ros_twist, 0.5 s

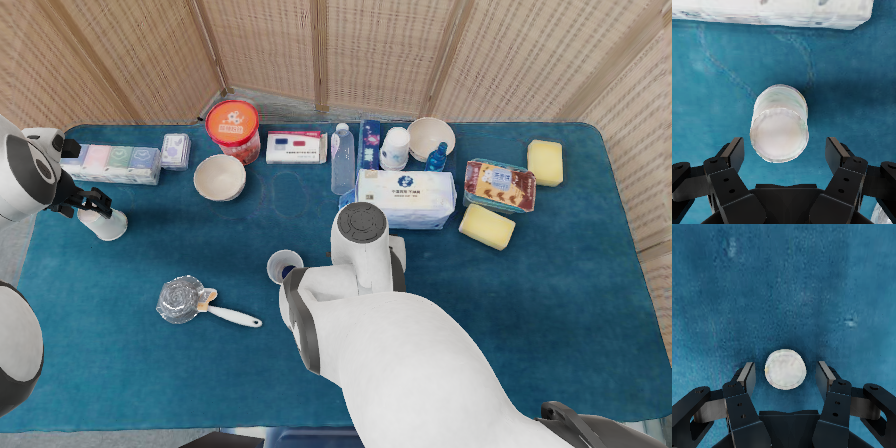R 453 2 22, 0 0 -100, -99 -11 0, 55. L 500 568 99, -2 0 -100, 11 -99 0, 72. Camera 249 16 858, 36 4 -93, 13 -99 1

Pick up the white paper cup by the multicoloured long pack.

right_twist: {linear: {x: 0.000, y: 0.000, z: 0.000}, angular: {x: 0.00, y: 0.00, z: 0.00}}
right_gripper: {position: 0.055}
left_twist: {linear: {x: 0.001, y: 0.000, z: -0.001}, angular: {x: -0.02, y: 0.01, z: -0.01}}
left_gripper: {position: 0.055}
